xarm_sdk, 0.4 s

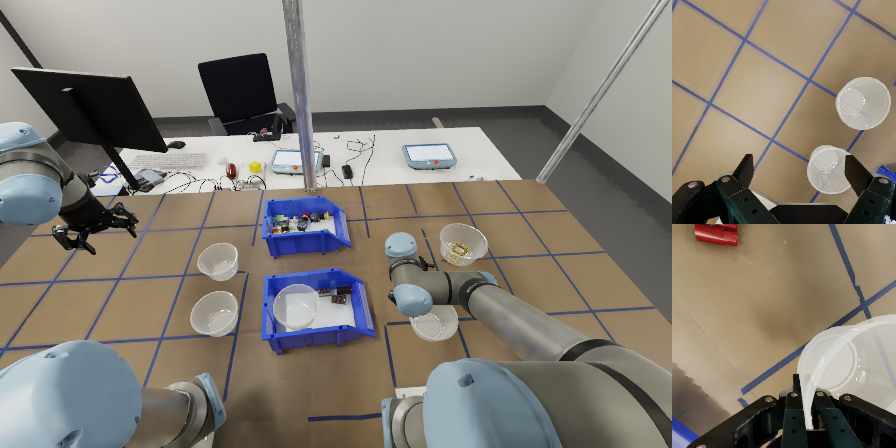R 312 -325 75, -15 -25 -96, -49 -82 29, 7. L 425 472 348, 4 2 -100, 52 -85 0, 90. Camera -48 -67 901, 67 -4 -74, -6 -100 0
right.set_servo_cartesian([312.3, -325.4, 74.5, 163.0, 0.1, -30.6])
right.set_gripper_position(68)
left.set_servo_cartesian([425.5, 471.8, 348.3, 179.8, -2.6, 31.6])
left.set_gripper_position(850)

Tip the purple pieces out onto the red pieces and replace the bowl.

right.set_servo_cartesian([315.6, -320.9, 57.6, 163.0, 0.1, -30.6])
right.set_gripper_position(64)
left.set_servo_cartesian([425.4, 471.8, 348.5, 179.8, -2.7, 31.6])
